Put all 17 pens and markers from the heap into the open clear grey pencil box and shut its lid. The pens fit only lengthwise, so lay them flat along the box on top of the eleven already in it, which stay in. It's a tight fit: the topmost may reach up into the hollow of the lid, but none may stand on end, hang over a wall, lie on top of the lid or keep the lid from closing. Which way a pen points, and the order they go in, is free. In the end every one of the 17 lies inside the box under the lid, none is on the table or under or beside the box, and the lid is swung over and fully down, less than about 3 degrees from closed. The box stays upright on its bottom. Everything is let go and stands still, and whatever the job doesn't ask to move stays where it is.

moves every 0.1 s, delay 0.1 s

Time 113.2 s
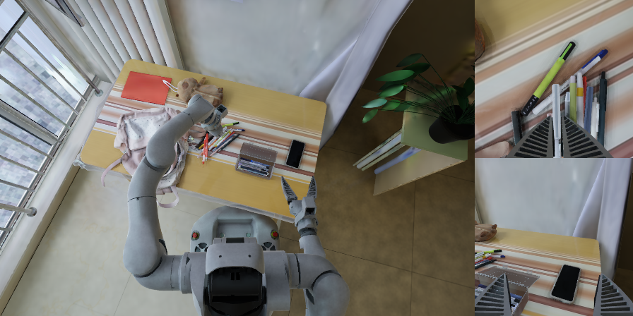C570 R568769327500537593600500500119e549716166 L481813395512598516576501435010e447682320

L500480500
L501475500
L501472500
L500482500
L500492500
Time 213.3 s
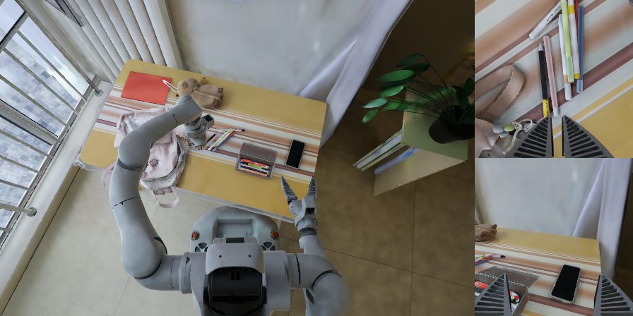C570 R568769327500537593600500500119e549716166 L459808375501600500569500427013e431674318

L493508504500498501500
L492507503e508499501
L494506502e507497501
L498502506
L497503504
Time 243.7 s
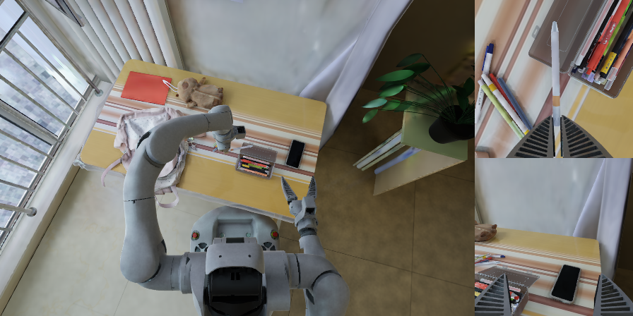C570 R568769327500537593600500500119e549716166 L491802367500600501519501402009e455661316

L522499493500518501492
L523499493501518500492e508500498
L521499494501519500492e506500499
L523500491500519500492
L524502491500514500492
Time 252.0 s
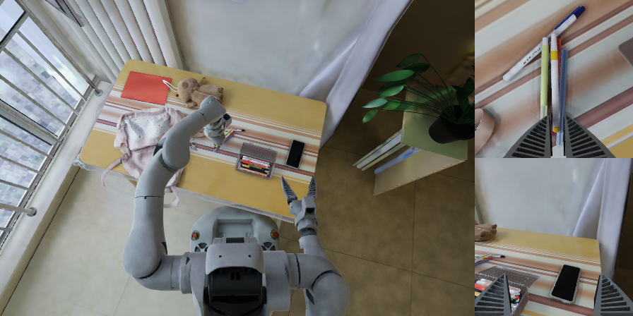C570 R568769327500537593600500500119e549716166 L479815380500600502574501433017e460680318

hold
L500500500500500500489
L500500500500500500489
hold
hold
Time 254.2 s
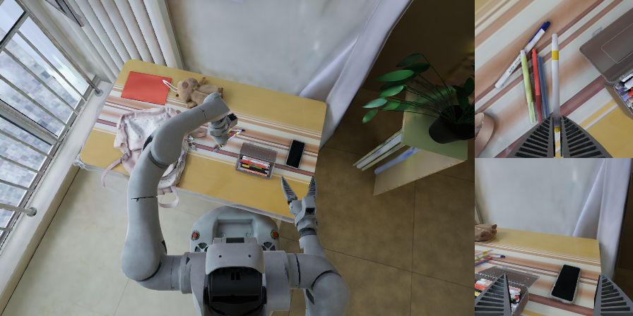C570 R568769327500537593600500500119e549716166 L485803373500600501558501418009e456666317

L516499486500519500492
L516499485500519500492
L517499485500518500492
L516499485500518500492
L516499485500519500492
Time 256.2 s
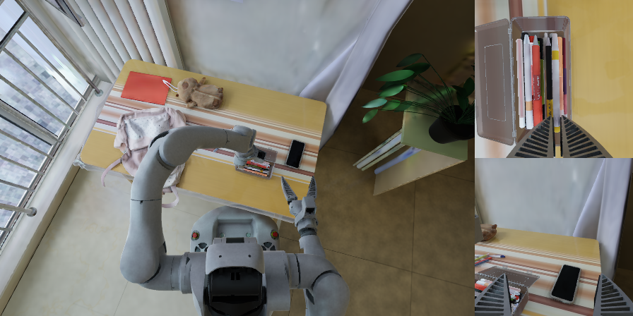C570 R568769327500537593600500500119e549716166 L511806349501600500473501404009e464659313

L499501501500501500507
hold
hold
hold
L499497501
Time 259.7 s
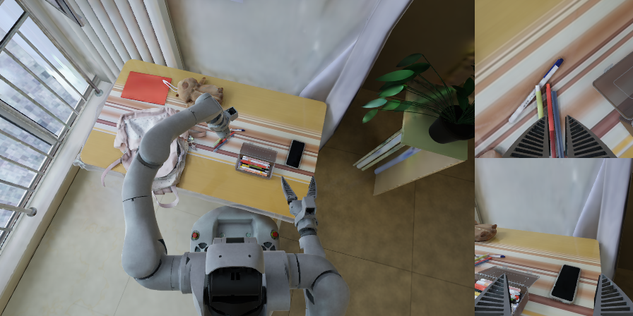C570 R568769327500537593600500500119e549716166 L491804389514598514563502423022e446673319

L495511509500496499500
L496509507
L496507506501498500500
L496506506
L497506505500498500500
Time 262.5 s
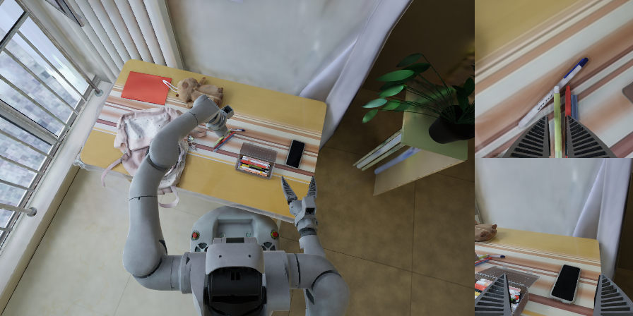C570 R568769327500537593600500500119e549716166 L488812395514598516570502428022e450681319

L501505499
L501505499
L500505499
L500504499
L501502499
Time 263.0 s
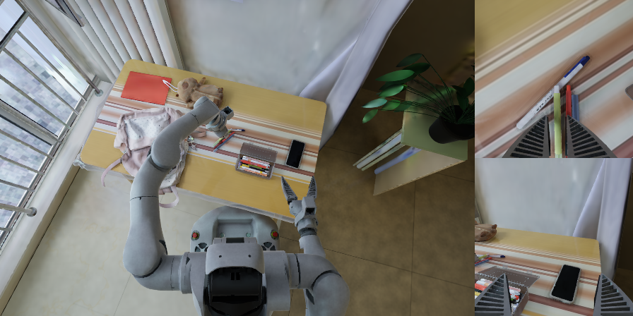C570 R568769327500537593600500500119e549716166 L488815395514598516570501429022e451682319

L500500500
hold
hold
hold
L500500500500500500484
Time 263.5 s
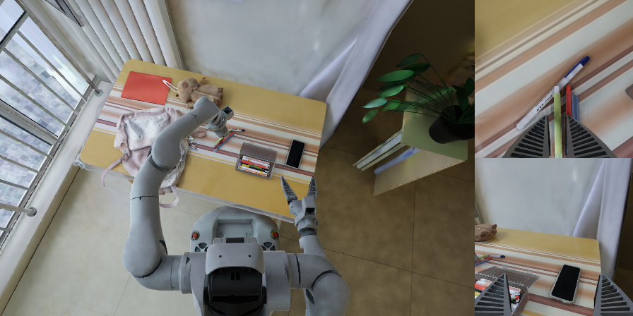C570 R568769327500537593600500500119e549716166 L488815395514598516570501428022e452682319

L500500500500500500484
L499500500500500500495
hold
hold
hold
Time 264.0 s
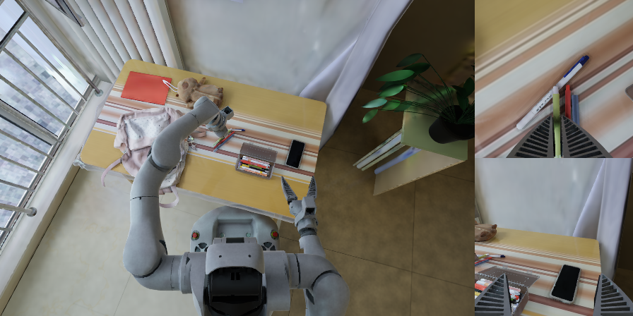C570 R568769327500537593600500500119e549716166 L488815395514598516570501428009e451682319

L500495500500500500492
L500490500500500500492
L500483500500500500492
L502479499
L502474499
L502472500
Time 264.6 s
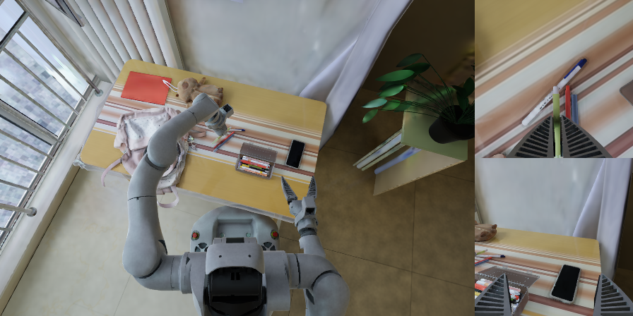C570 R568769327500537593600500500119e549716166 L487807395514598516569502428008e449678319

L501482500
L502492499
L502498498
L502499499
L502499498
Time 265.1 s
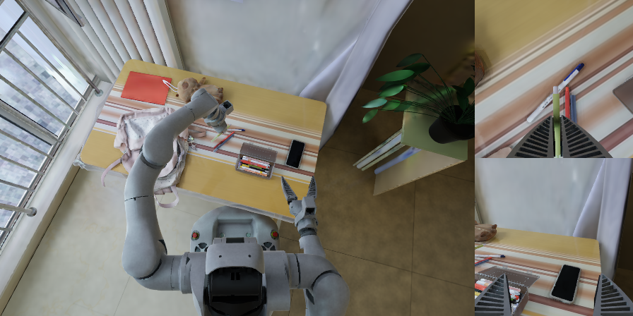C570 R568769327500537593600500500119e549716166 L487803395514598516569502428008e448674319

L502499498
L502499499
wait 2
L507494491500504500492
L513489483500508500492
L517492477500513501492
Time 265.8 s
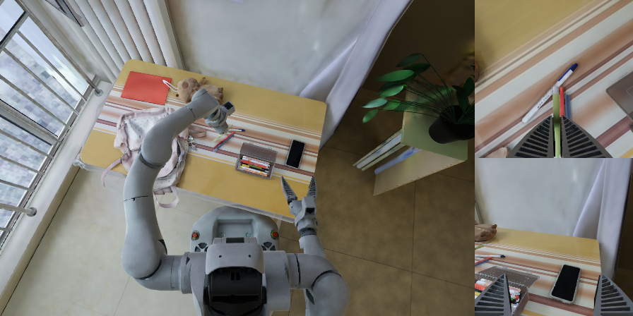C570 R568769327500537593600500500119e549716166 L489801392515598515567501426008e447672319

L519497475500517501492
L520499473500519501492
L521499472500519501492
L521499472500518501492
L522500472500519501492
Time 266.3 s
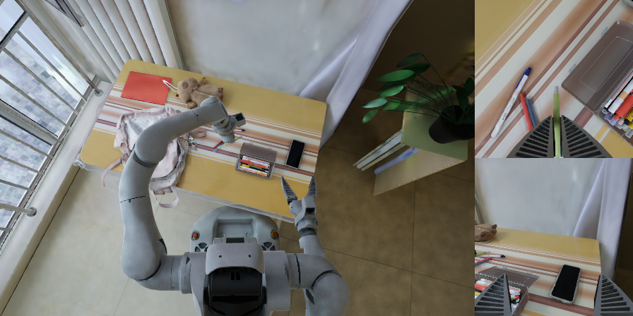C570 R568769327500537593600500500119e549716166 L500800379517598510542502409008e445667318

L522500471500519501492
L522500471500519501492e504498499
L522500471500519502492e505499500
L522502469499519501492
L522503468499520501492
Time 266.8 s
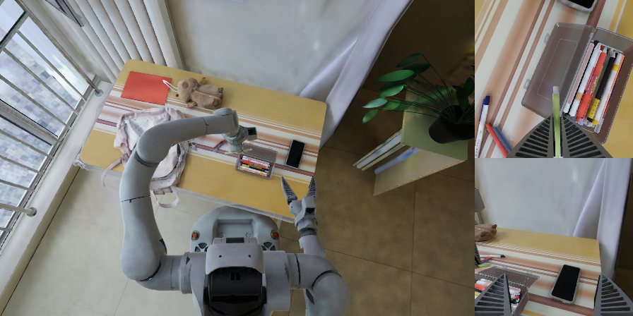C570 R568769327500537593600500500119e549716166 L511799364517598504511502401008e448664317

L522501470500519501492
L523500470500519501492
L522501470500520502492
L520503473500514501492
L518504476500507500492e508505500
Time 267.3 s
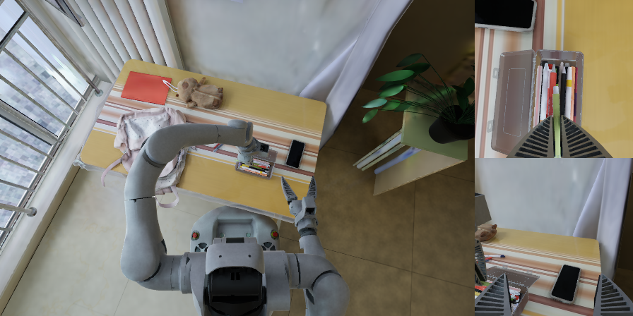C570 R568769327500537593600500500119e549716166 L522800348515599497477501403008e455662316

L514505481500504500492
L509506484500503501492
L505504492
L502504497
L500506499
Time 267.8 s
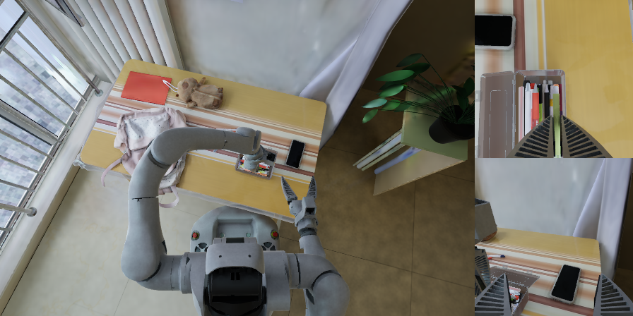C570 R568769327500537593600500500119e549716166 L527801342515599497473501404008e457663316

L500505500500501500514
L500503501500501500509
L499502501500501500507
L499502500
L499502500
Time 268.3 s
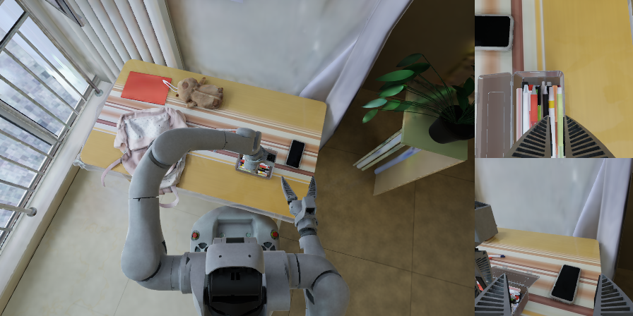C570 R568769327500537593600500500119e549716166 L528802342515599496473500404017e458664316

L499502500
L499498500
L500494500
L500488501
L500484500
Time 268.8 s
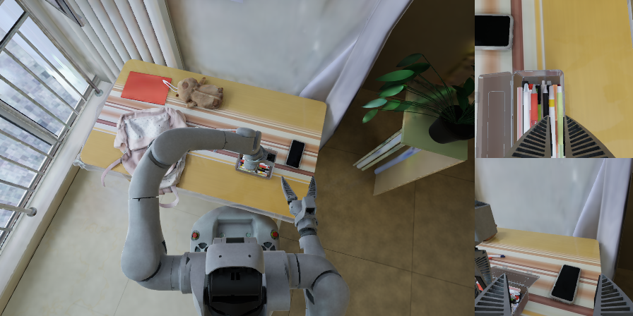C570 R568769327500537593600500500119e549716166 L527801342515599496472500404017e457663316

L500489500
L500495499
L500498498
L500499498
L500499498
L500499498
L501499498
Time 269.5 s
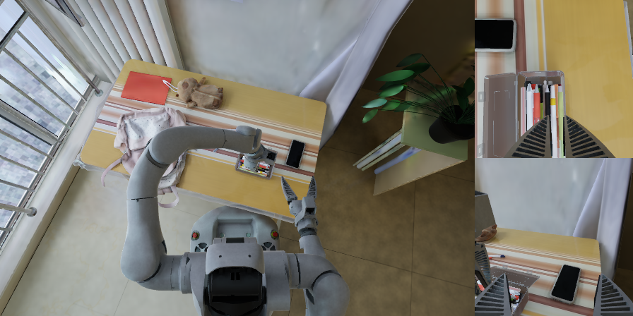C570 R568769327500537593600500500119e549716166 L527798343515599496472501404017e457661316

hold
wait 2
L494501511501499500500
L488502523
L483503533503497499500
L483502535504496498500
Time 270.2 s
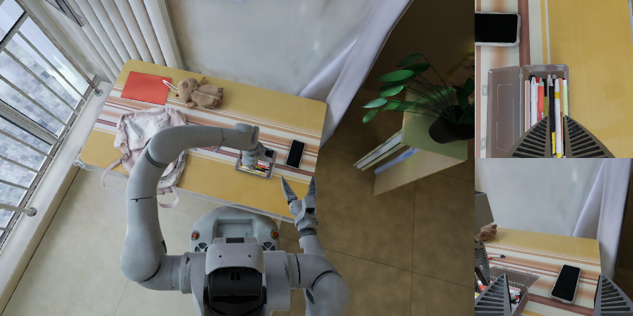C570 R568769327500537593600500500119e549716166 L524798347515599497474501404017e455661316

L482503535503496498500
L483503535503496498500
L482504535503496498500
L482504534503496498500e483511504
L481504534503496498500e483512504
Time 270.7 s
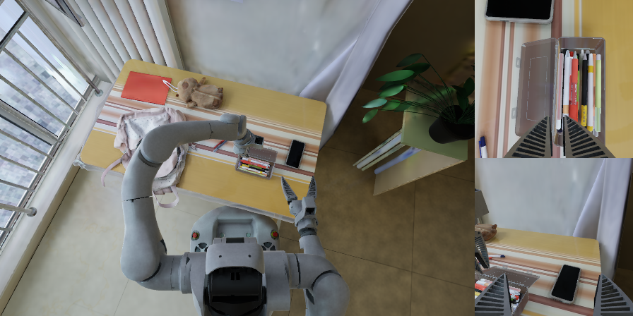C570 R568769327500537593600500500119e549716166 L516799364518598503480507402017e450663317

L480505533503495498500
L481505534503496498500
L481505534503496498505
L481504534503496498505
L480504533503496498500
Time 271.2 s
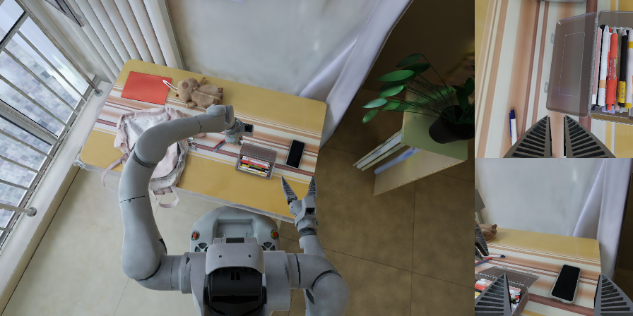C570 R568769327500537593600500500119e549716166 L506800381522597510489513402020e444669318

L480506533503496498500
L480508533503496499500
L481508530503496499500
L488506518e497512501
L491510513
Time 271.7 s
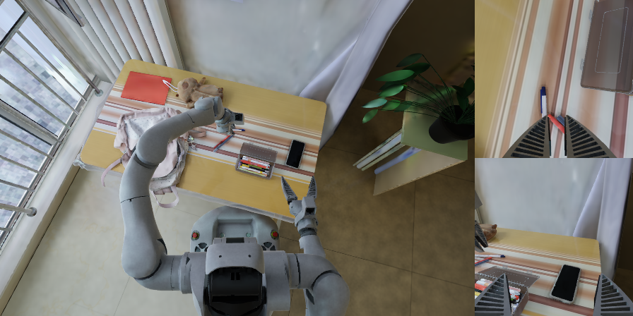C570 R568769327500537593600500500119e549716166 L499802395524596516495518402021e443674319

L491514512501499500500
L493515510
L494512509
L495510508
L496509506
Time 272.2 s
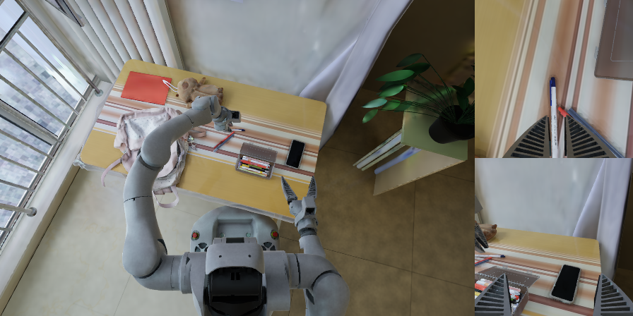C570 R568769327500537593600500500119e549716166 L496807400524595517497519402021e445680320

L496507504501500500500
L496506504
L496506505
L496506505
L497506503
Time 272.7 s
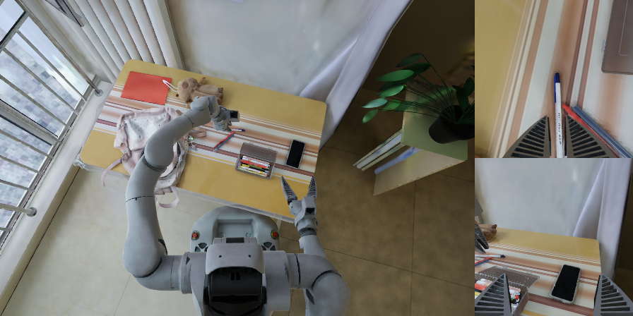C570 R568769327500537593600500500119e549716166 L494809402525595518497519402021e446683320

L497504502
L498503501
L498502501
L498501501
L498501501
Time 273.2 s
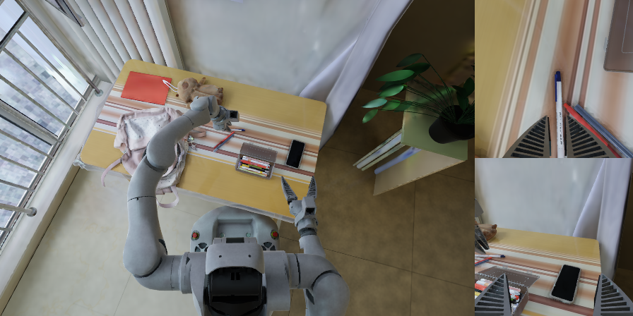C570 R568769327500537593600500500119e549716166 L494810403525595518497519402021e447684320

L498501501
hold
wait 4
L500503500
L500505500500499500500
L500505500
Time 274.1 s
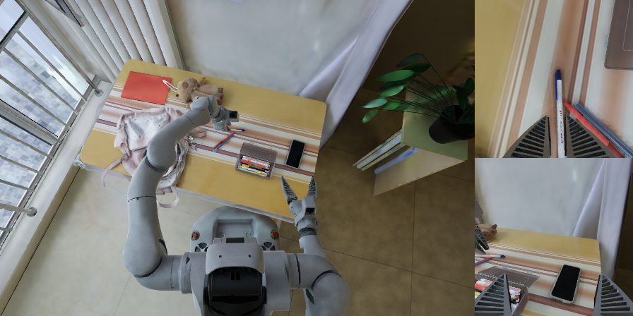C570 R568769327500537593600500500119e549716166 L494811403524595518497520402021e448684320

L500504500
L500504501
L500504501
L501504501
L501505501
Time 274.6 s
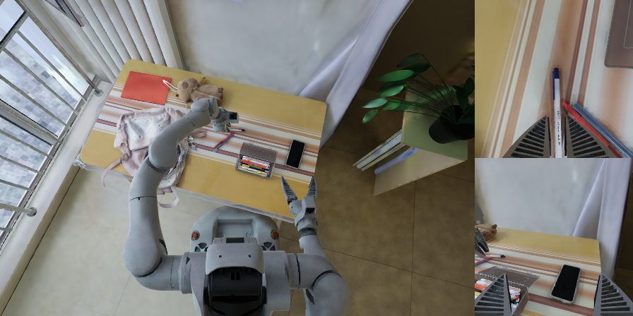C570 R568769327500537593600500500119e549716166 L493813403524595518497519402021e448686319

L501504502
L500504502
L500505501
L501503500
hold
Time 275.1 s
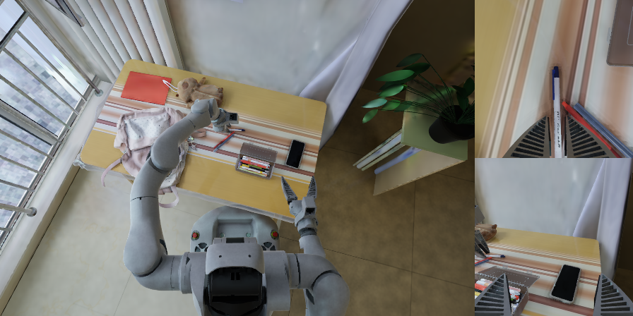C570 R568769327500537593600500500119e549716166 L493816403524595518497519402021e449688319

hold
L500500500
hold
hold
hold
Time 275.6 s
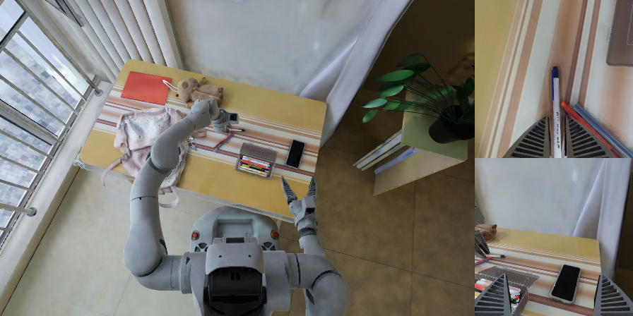C570 R568769327500537593600500500119e549716166 L494816403524595518497520402021e449688319

hold
L500500500500500500486
L500500500500500500486
hold
hold
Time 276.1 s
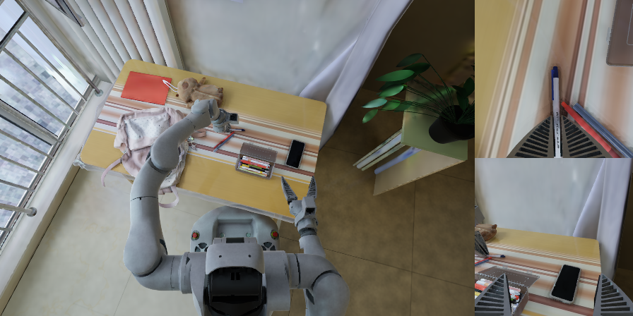C570 R568769327500537593600500500119e549716166 L494816403524595518497520402008e449687319

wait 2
L500495500500500500492
L500489500500500500492
L499481501500500500493
L500477502
L500472502
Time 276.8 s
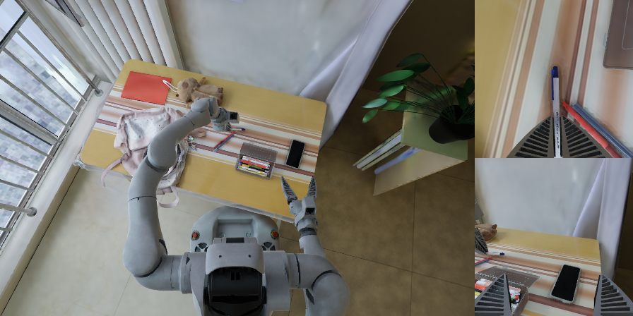C570 R568769327500537593600500500119e549716166 L494811403524595518496520402008e447684320

L500469500
L499480501
L500491501
L501498499
L501498499
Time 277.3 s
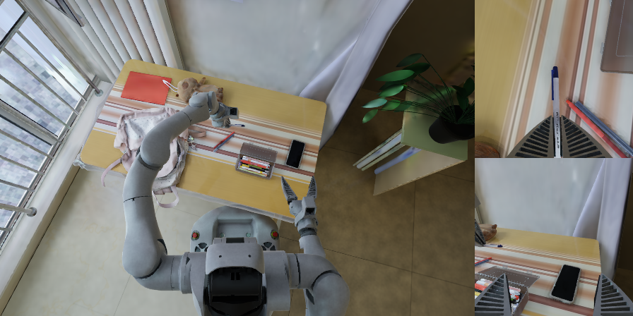C570 R568769327500537593600500500119e549716166 L493803403523595518496520402008e445678319

L501498500
L501499500
L501499500
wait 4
L508500486499501500493
L515499473497503500493
L511498480498503500493
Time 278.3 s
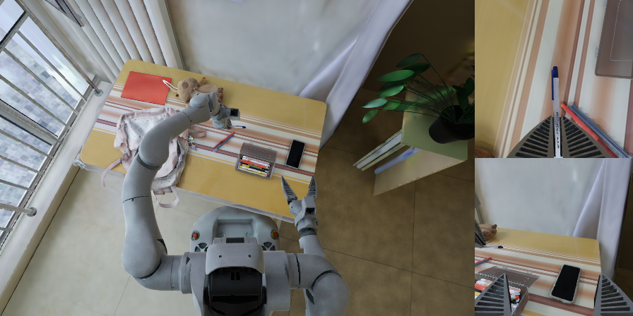C570 R568769327500537593600500500119e549716166 L497803397524596515495517402008e444676319

L510498482499503501493
L514499474498504501493
L516499471497504501493
L515499471497504501493
L516499470497505501493
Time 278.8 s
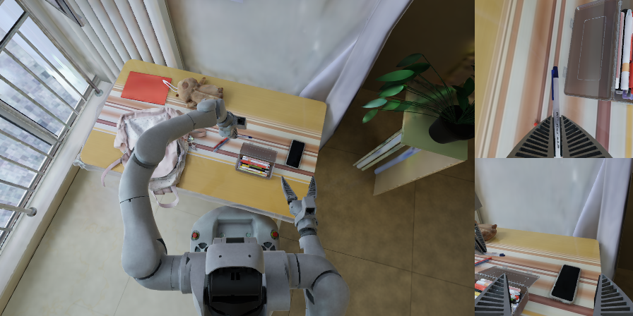C570 R568769327500537593600500500119e549716166 L503802386524597510489513401008e442673319

L517499471497505500493
L517499470497505500493e498500500
L518499469497505501493e499500500
L514502469496505501493
L514502469496505501493
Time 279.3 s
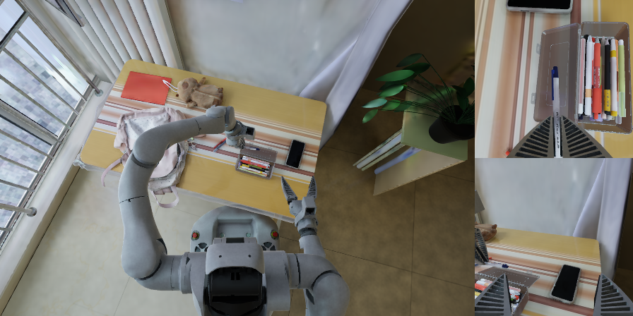C570 R568769327500537593600500500119e549716166 L512801371525597502481507402008e442671319

L516501468497505501493
L517500468497505501493
L516501471498504501493
L515502474
L512503479499502500493
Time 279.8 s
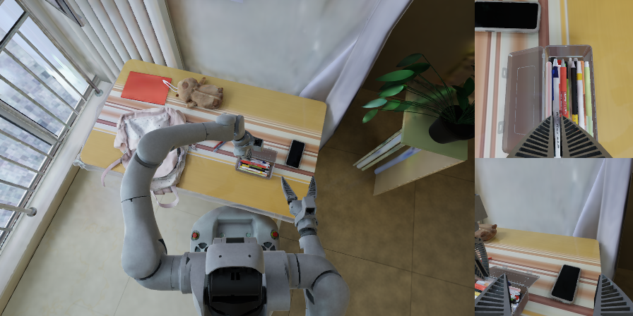C570 R568769327500537593600500500119e549716166 L521802355523597495474501403008e445670319

L509503483
L506503489
L503505494
L501506498
L500505499500500500514
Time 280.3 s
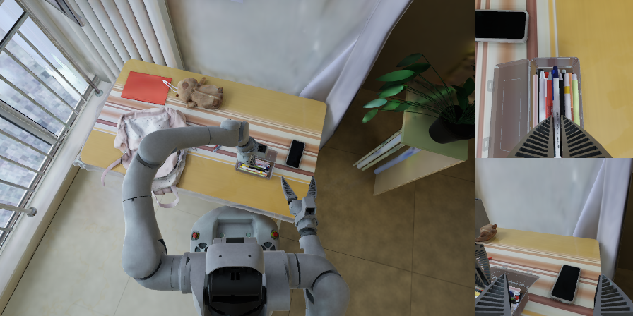C570 R568769327500537593600500500119e549716166 L523803350523597494473500404008e446671319

L500503500501500500509e497506501
L500501502501500500507
L498502501
L498502501
L498501501
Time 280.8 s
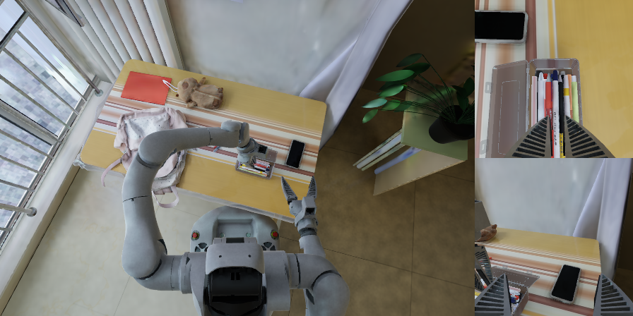C570 R568769327500537593600500500119e549716166 L524804350524597494473500404016e445672319

L499497501
L499494501
L499488500
L500484500
L501489500
L501496499
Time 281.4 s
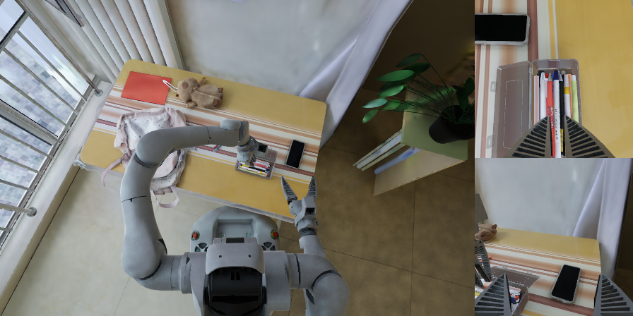C570 R568769327500537593600500500119e549716166 L523799351523597495473501404016e444670319

L500499498
L500499498
L501499498
L501499498
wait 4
L490500505500497501500
L480501509499493502500
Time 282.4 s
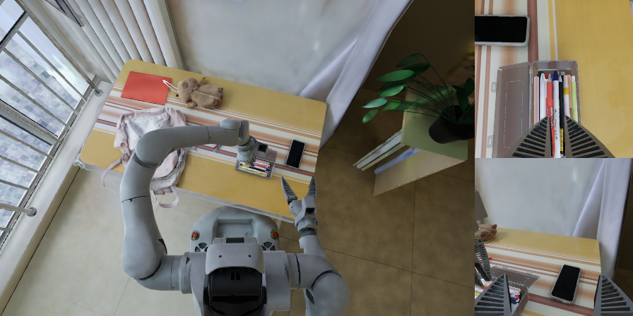C570 R568769327500537593600500500119e549716166 L523799350523597494474501404016e444669318

L473502513499487503500
L472503515500483504500
L472503514500482505500
L471504512499483505500
L471504513499482504505e488510500
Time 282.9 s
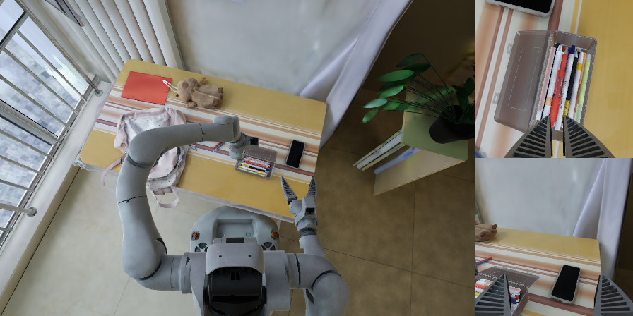C570 R568769327500537593600500500119e549716166 L511799355518598498498498400016e439669318

L470503515500482504505e488510500
L468506512499481505505
L470505513499481505500
L470505513499482505500
L469505513499482505500
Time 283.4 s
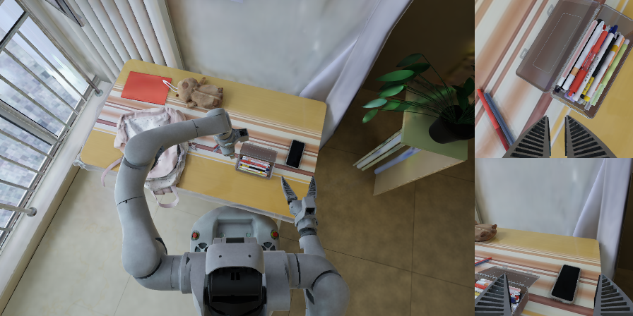C570 R568769327500537593600500500119e549716166 L497800362511599501530498405022e435673318

L469505513499482505500e501501500
L469506512499482505500e504499500
L471506517500482505500
L473509515500484504500
L482510507499489503500
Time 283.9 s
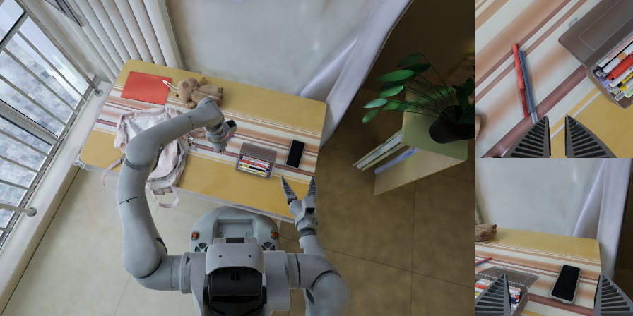C570 R568769327500537593600500500119e549716166 L483802368503600501559499419022e435675319

L487512504499494502500e508498501
L489513504500496501500e509495501
L493507510502496500500
L494506510502497501500
L493507506
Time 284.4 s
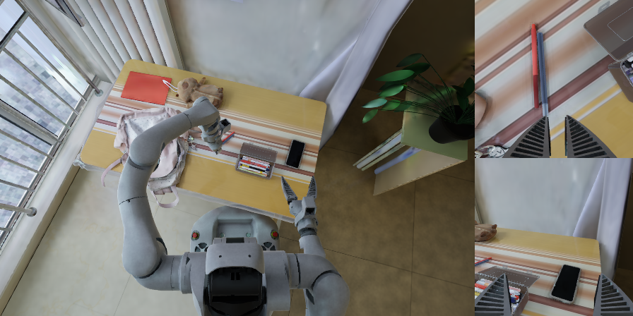C570 R568769327500537593600500500119e549716166 L477807369501600500567500426022e438675319

L494508504500498501500e510495500
L494507504e512493500
L499500509
L499501507501499500500
L496504505
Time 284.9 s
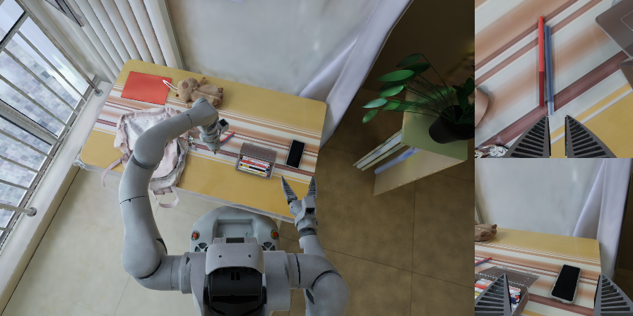C570 R568769327500537593600500500119e549716166 L475810370500600500569500427022e441675319

L496505503501499500500
L496504502e506496500
L498502501e507495500
L502496507
L502499503
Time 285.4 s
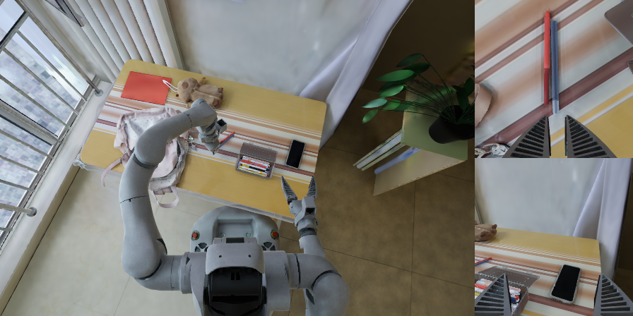C570 R568769327500537593600500500119e549716166 L473812371500600500570500428022e442674319

L500500502
L498501501
L498501502
L498501501
L499500501
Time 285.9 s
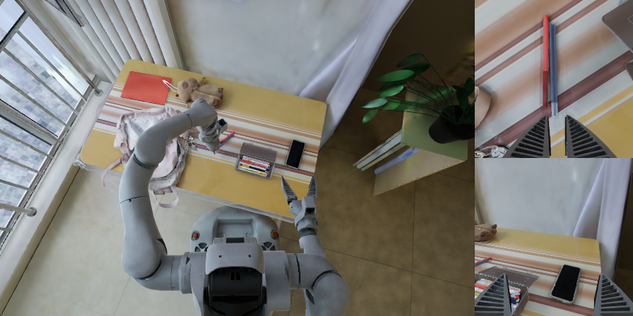C570 R568769327500537593600500500119e549716166 L474811371500600501570500428022e442674319

hold
L500502501
L500504501500499501500
L500505501
L499505499
L499506498e510500500
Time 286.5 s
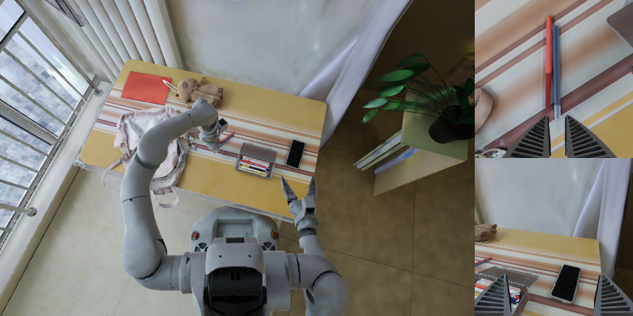C570 R568769327500537593600500500119e549716166 L474813372499600501570501429022e444675319

L500505499e511499500
L506501503
L504503500
L502504498
L501505498
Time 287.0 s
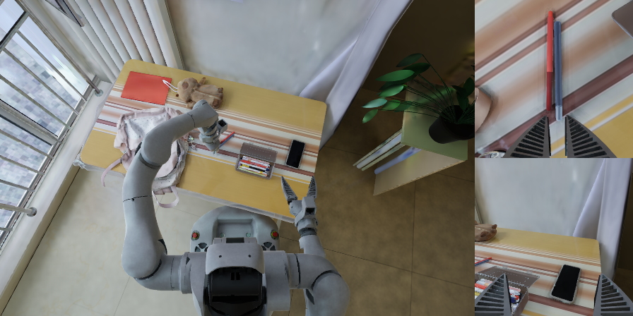C570 R568769327500537593600500500119e549716166 L473815372499600501570502429022e446675319

L501506498
L501504498
L501502499e506500500
Le505499500
L503498501
